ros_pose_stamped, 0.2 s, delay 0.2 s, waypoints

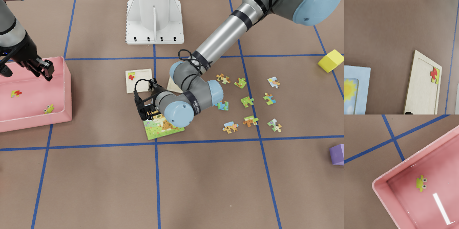R 412 -361 191, 0 0 -100, -41 -91 0, 40. L 374 -22 17, -68 -29 -67, -62 -26 74, 0. Camera 849 2 815, -41 6 -91, 6 100 4
right_pose: {position: {x: 0.4122, y: -0.3615, z: 0.1906}, orientation: {x: 0.977, y: -0.212, z: -0.001, w: 0.001}}
right_gripper: {position: 0.0397}
left_pose: {position: {x: 0.3745, y: -0.0217, z: 0.0167}, orientation: {x: 0.761, y: -0.506, z: -0.224, w: 0.339}}
left_gripper: {position: 0.0000}

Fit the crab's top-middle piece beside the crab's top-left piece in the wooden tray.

right_pose: {position: {x: 0.4342, y: -0.4053, z: 0.0494}, orientation: {x: 0.977, y: -0.215, z: -0.002, w: 0.000}}
right_gripper: {position: 0.0390}
left_pose: {position: {x: 0.3745, y: -0.0215, z: 0.0167}, orientation: {x: 0.764, y: -0.502, z: -0.223, w: 0.339}}
left_gripper: {position: 0.0001}
